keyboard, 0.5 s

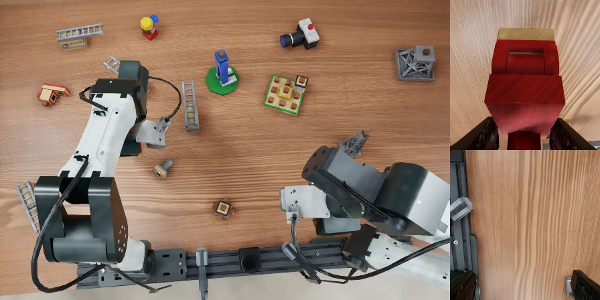R 168 673 111, -21 97 14, -7 -16 98, 68. L -257 776 262, -40 92 -5, 14 1 -99, 31. Camera 883, -1 95 31, 100 1 0

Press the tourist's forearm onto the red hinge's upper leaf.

L> a67 f8 w4 j2 x16
